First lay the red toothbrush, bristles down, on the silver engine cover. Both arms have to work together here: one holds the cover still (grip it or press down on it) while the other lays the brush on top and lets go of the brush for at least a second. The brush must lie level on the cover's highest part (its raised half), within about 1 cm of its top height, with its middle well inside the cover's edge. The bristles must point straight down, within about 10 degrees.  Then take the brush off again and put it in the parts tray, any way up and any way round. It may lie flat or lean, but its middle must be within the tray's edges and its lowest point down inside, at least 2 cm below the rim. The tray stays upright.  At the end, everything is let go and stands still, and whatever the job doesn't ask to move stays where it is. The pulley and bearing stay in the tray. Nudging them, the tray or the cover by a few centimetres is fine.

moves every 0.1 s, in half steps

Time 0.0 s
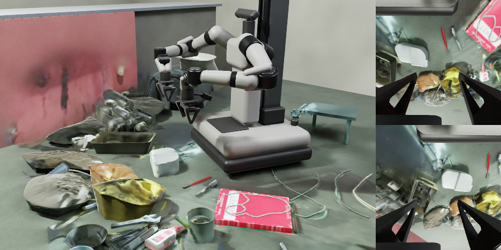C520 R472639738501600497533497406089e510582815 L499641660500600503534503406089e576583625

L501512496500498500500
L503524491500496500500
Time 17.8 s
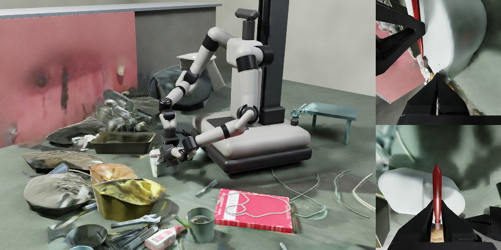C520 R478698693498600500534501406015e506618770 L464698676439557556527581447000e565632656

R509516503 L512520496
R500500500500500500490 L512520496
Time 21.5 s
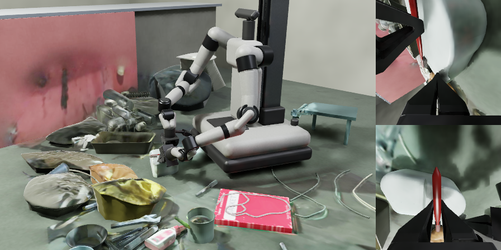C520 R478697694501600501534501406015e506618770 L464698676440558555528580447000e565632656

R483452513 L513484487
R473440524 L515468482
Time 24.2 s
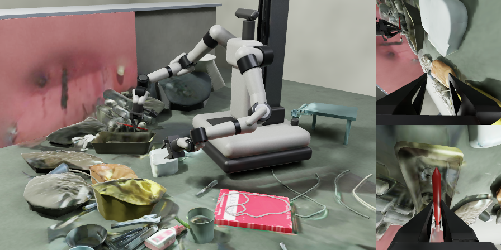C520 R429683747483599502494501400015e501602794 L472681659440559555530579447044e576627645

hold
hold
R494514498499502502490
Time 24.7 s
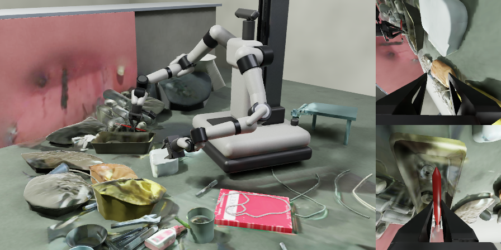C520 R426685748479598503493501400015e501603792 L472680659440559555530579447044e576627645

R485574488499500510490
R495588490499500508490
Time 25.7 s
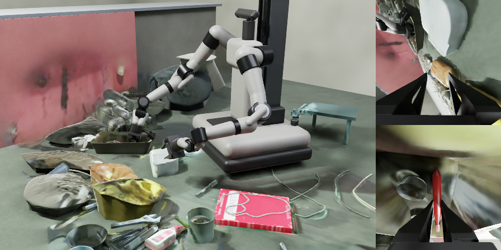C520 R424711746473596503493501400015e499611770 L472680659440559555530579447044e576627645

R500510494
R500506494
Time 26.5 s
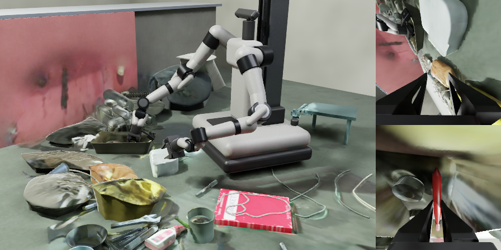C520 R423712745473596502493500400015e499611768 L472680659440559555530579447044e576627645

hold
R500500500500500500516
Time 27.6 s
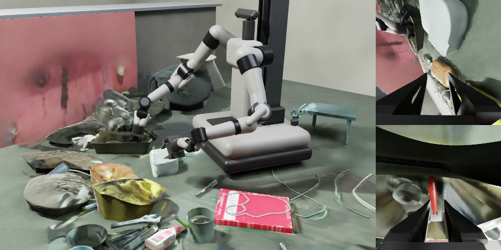C520 R427709743475597501493499400029e500610775 L472680659440559555530579447044e576627645

R485398520504502506500
R497390516502500505508
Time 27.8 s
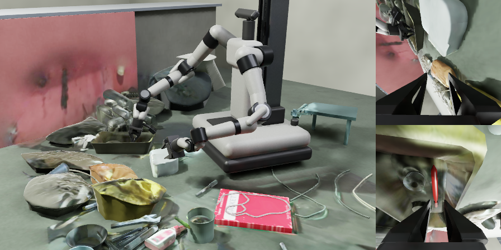C520 R426699743474596501493499400030e500606784 L472680659440559555530579447044e576627645

R507396515503502503508
R516418516504502501511
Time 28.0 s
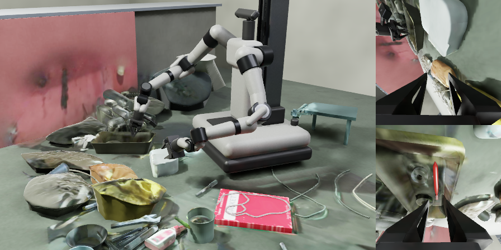C520 R428690744474596501493499400037e501602792 L472680659440559555530579447044e576627645

R514432513503500503507
R512454508501500503507
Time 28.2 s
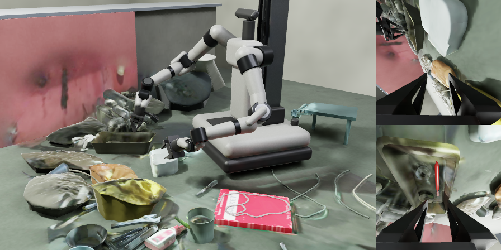C520 R429685744473596502493500400041e502600796 L472680659440559555530579447044e576627645

R508468507
R501482504
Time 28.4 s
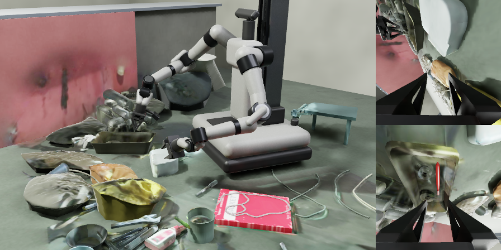C520 R431682745473596502493500400044e503598798 L472680659440559555530579447044e576627645

R497490501
R496494499
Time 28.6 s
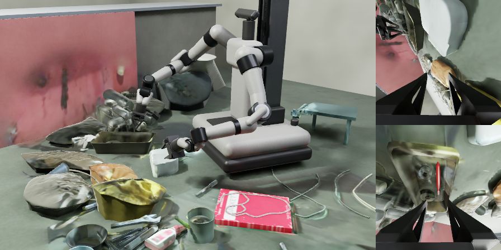C520 R431682745473596502493500400044e503598799 L472680659440559555530579447044e576627645

R496494499
R496494499
R496494499
R496494499
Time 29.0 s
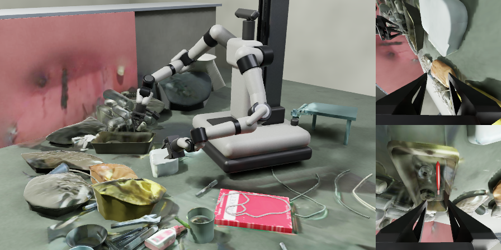C520 R430681745473596502493500400044e503597799 L472680659440559555530579447044e576627645

R498496499
hold
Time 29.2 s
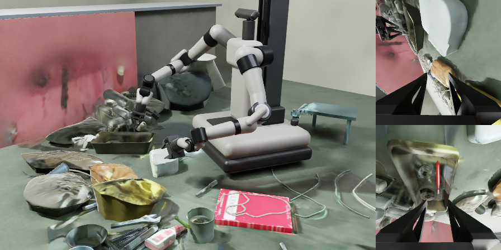C520 R430681745472596502493500400044e503597799 L472680659440559555530579447044e576627645

hold
hold
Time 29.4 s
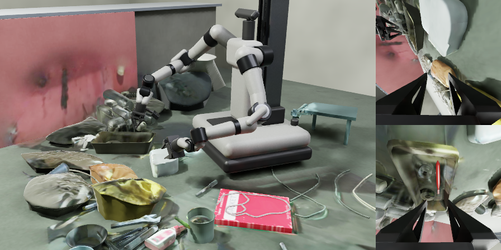C520 R430681745472596502493500400044e503597799 L472680659440559555530579447044e576627645

hold
hold
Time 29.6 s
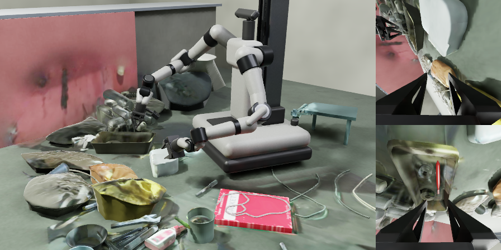C520 R430681745472596502493500400044e503597799 L472680659440559555530579447044e576627645

hold
hold
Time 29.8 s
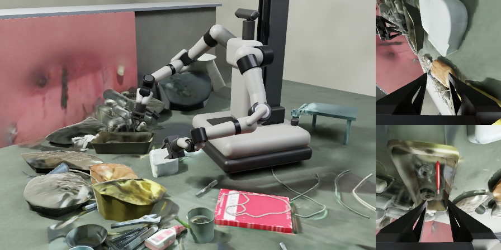C520 R430681745472596502493500400044e503597799 L472680659440559555530579447044e576627645

hold
hold
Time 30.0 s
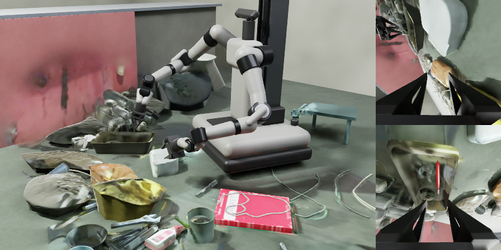C520 R430681745472596502493500400044e503597799 L472680659440559555530579447044e576627645

hold
hold
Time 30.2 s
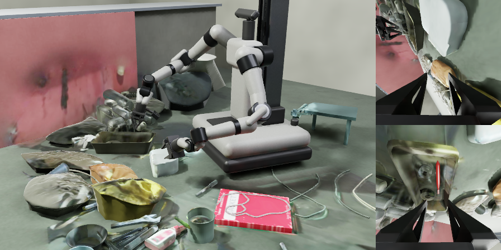C520 R430681745472596502493500400044e503597799 L472680659440559555530579447044e576627645

done
